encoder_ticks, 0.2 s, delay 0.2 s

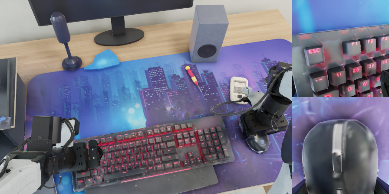R joints -29 110 70 -52 0 -29, 289 -389 20, -2 2 -100, -1 -100 -2, 62. L joints -13 86 40 -16 14 -12, 307 119 39, 38 -34 -86, -14 -94 31, 98. Camera -15 4 751, 56 -11 -82, -19 -98 0
1721,3300,2849,1453,2046,1723,62,1902,3027,2498,1869,2207,1913,98

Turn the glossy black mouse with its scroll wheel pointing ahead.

1719,3297,2852,1459,2045,1722,56,1902,3027,2498,1869,2207,1913,98
